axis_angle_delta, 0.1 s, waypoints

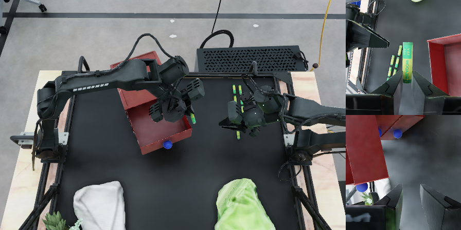R 52 -166 182, 1 81 -58, 0 -58 -81, 19. L 70 -50 247, -15 -62 -77, -21 78 -59, 9. Camera -309 -5 1037, 42 1 -91, 1 -100 -1

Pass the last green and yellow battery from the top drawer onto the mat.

right position: -0.3 1.0 1.7; rotation: 1.00 0.03 0.02 6.3; gripper: 1.9
left position: 0.1 -0.8 0.3; rotation: -0.53 -0.34 -0.77 4.2; gripper: 0.0
